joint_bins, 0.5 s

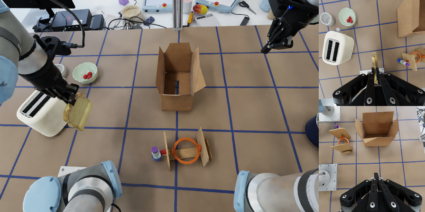R joints 75 -94 98 -91 -75 -104, 486 -301 312, 1 26 -97, 100 -3 0, 0. L joints -69 -54 -119 -97 90 28, 275 334 316, 1 1 -100, -12 -99 -1, 9. Camera 1 -2 775, 49 10 -87, 6 -100 -8

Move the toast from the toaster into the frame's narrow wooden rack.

128 128 128 128 128 128 0 107 130 127 128 128 101 0
